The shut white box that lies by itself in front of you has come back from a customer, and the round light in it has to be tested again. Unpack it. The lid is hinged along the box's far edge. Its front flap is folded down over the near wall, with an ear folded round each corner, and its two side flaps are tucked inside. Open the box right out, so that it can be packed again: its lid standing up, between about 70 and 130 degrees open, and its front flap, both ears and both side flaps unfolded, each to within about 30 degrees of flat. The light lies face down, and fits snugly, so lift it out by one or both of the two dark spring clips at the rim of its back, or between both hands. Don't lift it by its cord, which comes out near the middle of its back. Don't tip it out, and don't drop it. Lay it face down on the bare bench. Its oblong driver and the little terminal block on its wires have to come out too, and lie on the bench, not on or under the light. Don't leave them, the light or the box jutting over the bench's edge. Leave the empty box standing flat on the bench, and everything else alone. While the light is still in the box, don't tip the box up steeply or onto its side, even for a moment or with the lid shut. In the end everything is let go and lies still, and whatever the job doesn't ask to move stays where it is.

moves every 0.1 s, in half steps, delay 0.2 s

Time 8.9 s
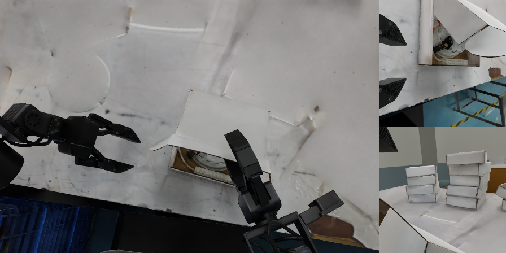C580 R513668278462526589505596474103e565632141 L466707268568572483476500403052e382632208

R509468572500506502500e475546551
R507472570499506502500
R503478571498508500500
R502482576498508500500
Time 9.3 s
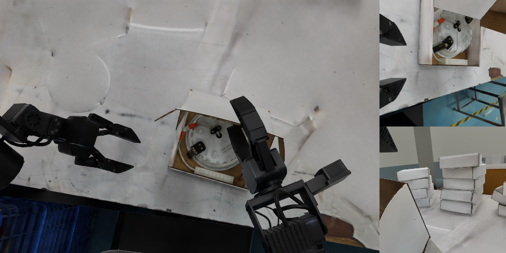C580 R515662291465527590503596472103e561640151 L466707268568572483476500403052e382632208

R503486571500508500500e492536568
R503490571500510500500e497532571
R495498573500510498500
R494498569500510498500
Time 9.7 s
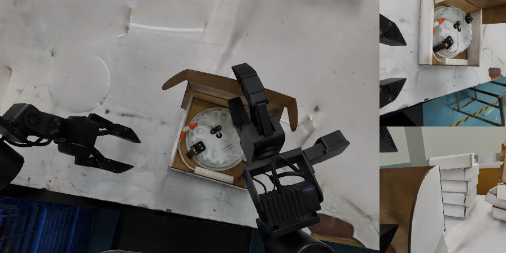C580 R516661305470529591502595470103e557648163 L466707268568572483476500403052e382632208

R494504569500508500500
R495508573500508500500e505516579
R498510568501508498500e517512578
R472504521
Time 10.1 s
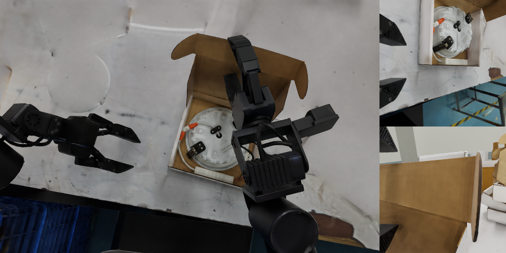C580 R515663319477531592500595468103e553652174 L466707268568572483476500403052e382632208

R449504477
R450506465e503498487
R454524480e507500504
R452538497
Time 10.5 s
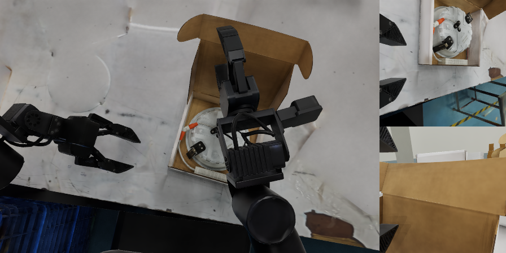C580 R508665319479531593501595469103e552653180 L466707268568572483476500403052e382632208

R443552502
R463534501
R461518509e498504535
R450508522e494504551
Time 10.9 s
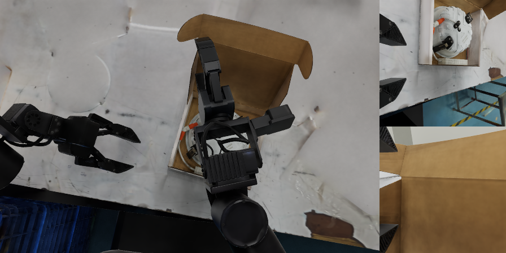C580 R499673318478530593501595469103e550654183 L466707268568572483476500403052e382632208

R438506540
R447508554
R473504540
R506492492e534500512
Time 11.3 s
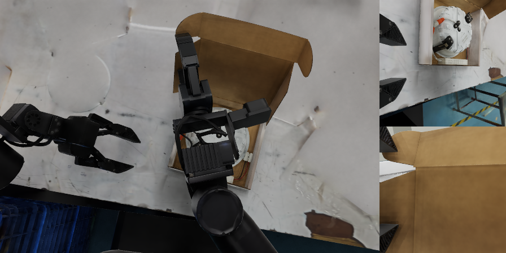C580 R490676325478530593501595469103e548654190 L466707268568572483476500403052e382632208

R532486455e566500482
R532486453
R543492465500498500500
R561498473
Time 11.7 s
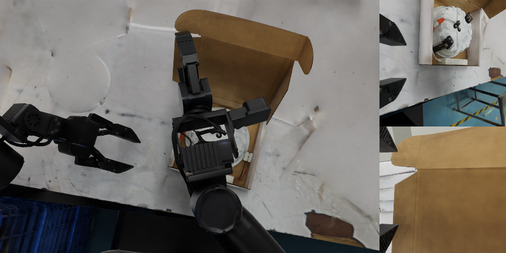C580 R493674321478530593501595470103e553654191 L466707268568572483476500403052e382632208

R577498477498500500500
R550496484
R550496486
R559496479498500499500
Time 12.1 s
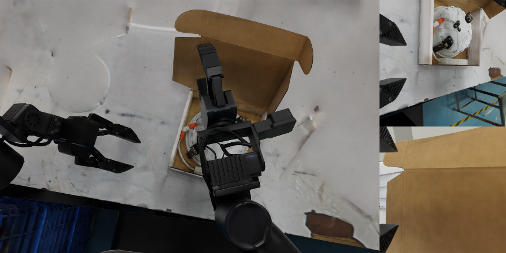C580 R504674316478531592501595468103e563652185 L466707268568572483476500403052e382632208

R579498477
R550496486
R552496485
R559494479498500500500
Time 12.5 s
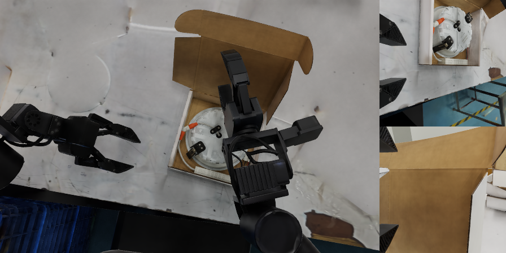C580 R516674312478533592502594467103e573648180 L466707268568572483476500403052e382632208

R577498477
R550496486
R550496484
R559494479498500500500
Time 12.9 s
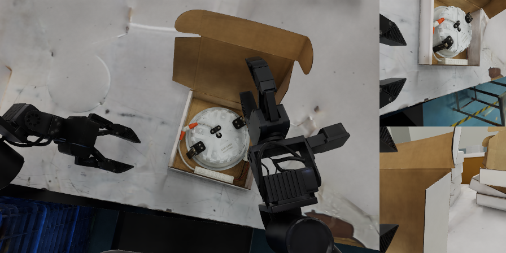C580 R527674309478534591502594465103e582643176 L466707268568572483476500403052e382632208

R577498477
R550494486e524474473
R544500493e516482480
R549502498
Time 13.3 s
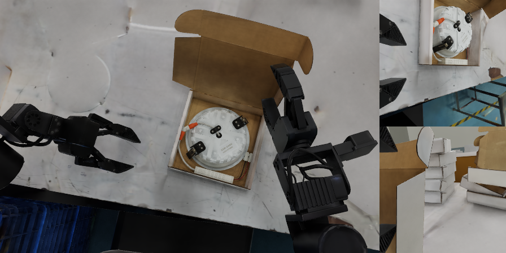C580 R538674305478535591502593464103e589638172 L466707268568572483476500403052e382632208

R558504511
R553508522
R541508531
R534506537
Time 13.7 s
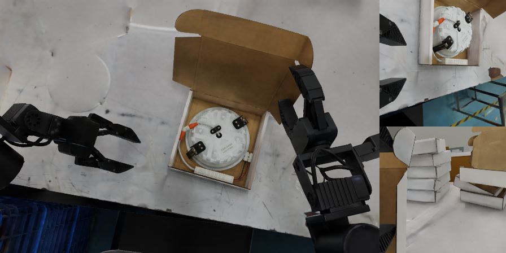C580 R547675306477535591501593464103e593635171 L466707268568572483476500403052e382632208

R524480505
R518456473
R512452458
R509464463e513470462
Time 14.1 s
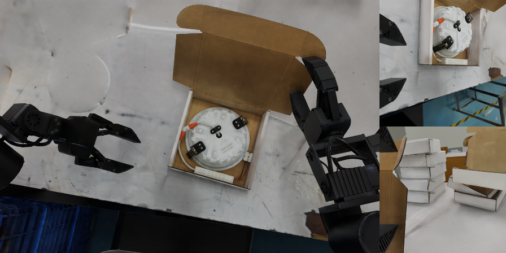C580 R552672308478535591501594465103e596632171 L466707268568572483476500403052e382632207

R512456456e516462457 L517480496500486500500
R516444447 L535460491500472500500
R512462464 L530466487501482498500
R503486485 L511488487
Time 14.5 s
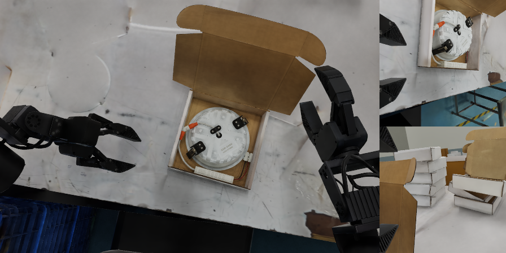C580 R554663299478535591501593464103e599625164 L469704268568572490486499401052e382632205

hold
R500496500
hold
hold
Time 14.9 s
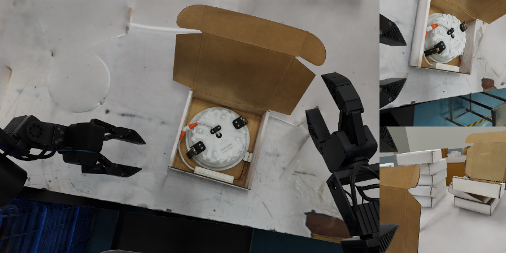C580 R555662297478535591501593464103e601621162 L470702266569572491488499401052e383632201

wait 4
L505498503e500500500
L518498508501492498500e504504499
L537498516502484493500e508506498
L553498516500478490500e510510498
L560500518500472490500e514512497
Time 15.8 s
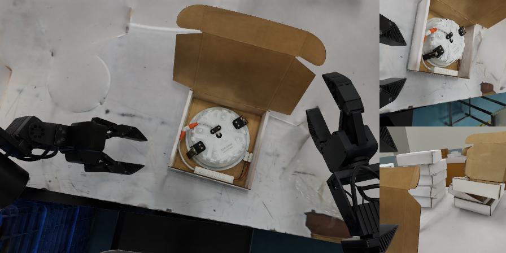C580 R555661297478535591501593464103e601621162 L474702269571570497494502400052e384632201

L564498519500468492500e517514494
L565500513498466492500e519516493
L562502508499466494500e519516495
L554506501497466497500e519516495
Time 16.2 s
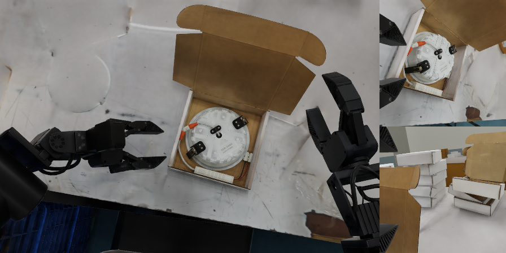C580 R555661297478535591501593464103e601621162 L485702273574566515518502402052e386635200

L548508494496468499500e519516495
L538508487495472503500e520516497
L533508482495476505500e520514497
L526506479495482505500e518512498
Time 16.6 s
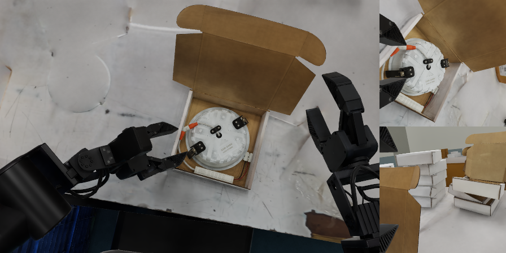C580 R555661297478535591501593464103e601621162 L493705274567567531542500409052e390638199

L520506479495486505500e514510497
L514504482497490505500e510506498
L511502487e506504499
L505500495e502500500
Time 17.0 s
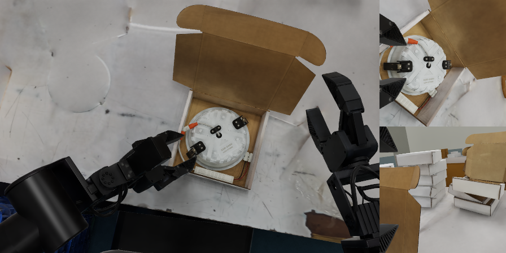C580 R555661297478535591501593464103e601621162 L497706271560571537552500415052e393640198

hold
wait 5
L506518501
L511532503500498500500
L511536503
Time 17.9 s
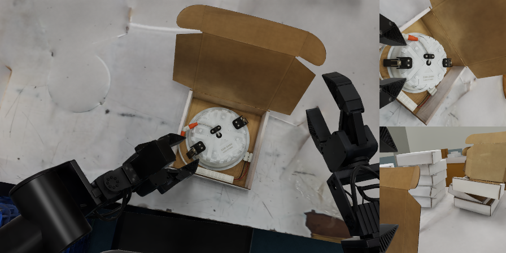C580 R555661297478535591501593464103e601621162 L498707270560571537552500415052e394640198

L507520502
L505516503500500500493
L505518505502500500493
L505520505500500500494
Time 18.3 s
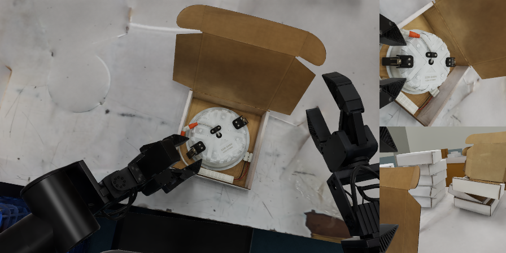C580 R555661297478535591501593464103e601621162 L500712270560571537553500415051e396642198

L504516501
L505512503
L504512501
L504512501
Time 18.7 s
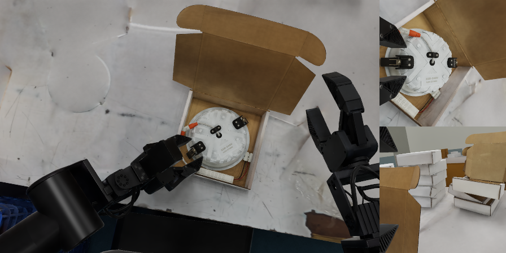C580 R555661297478535591501593464103e601621162 L500715271560571537553500415045e397643199

L504512501
L502508501502500500460
L500504500500500500460
L500504498500500500464
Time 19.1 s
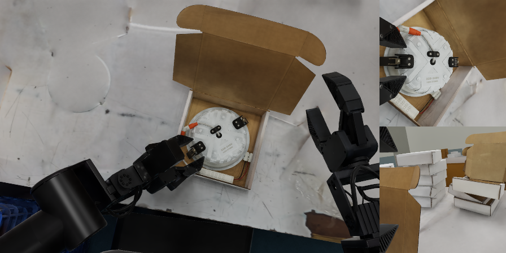C580 R555661297478535591501593464103e601621162 L501716272560570538553500415036e398643199

L500504498500500500477
L500504498500500500476
L498504499500500502476
L498504499
